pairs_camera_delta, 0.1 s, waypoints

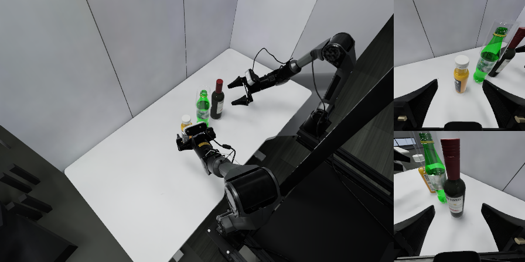R 169 -173 1013, -91 30 30, -9 -82 56, 99. L -23 7 860, -34 -43 83, 92 -32 22, 98. Camera 894, 0 -55 -83

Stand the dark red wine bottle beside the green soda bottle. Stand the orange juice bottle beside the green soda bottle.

R: position x=+6 y=-1 z=-8 rotation rx=+0.2 ry=-1.2 rz=-0.5 grip=+1 | L: position x=+5 y=+10 z=+0 rotation rx=-1.9 ry=+0.7 rz=-0.1 grip=+1
